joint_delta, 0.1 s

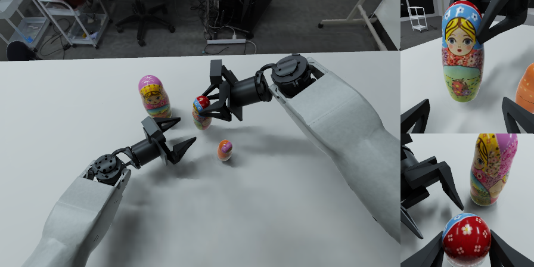R joints -17 -28 32 91 -3 -18 61, 541 -9 136, 8 84 -53, 100 -9 1, 44. L joints -10 16 -14 -92 8 -5 40, 502 47 75, 56 -82 -14, -82 -57 0, 75. Camera 254 -10 559, 44 3 -90, -1 -100 -3

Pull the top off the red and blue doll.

R500500500500500500500456 L519485489524492496492501
